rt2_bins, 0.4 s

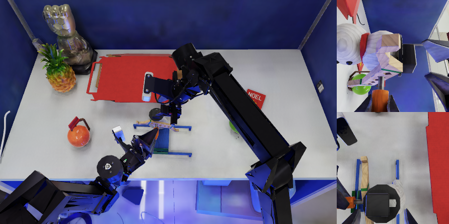R 412 -10 207, 10 57 -82, 99 -10 5, 41. L 357 11 148, 76 -65 1, 0 1 100, 15. Camera 4 -4 846, 52 -4 -85, -7 -100 0

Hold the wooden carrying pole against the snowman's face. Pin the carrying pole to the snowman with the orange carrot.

0 128 127 128 129 129 127 139 128 128 128 128 128 128 255
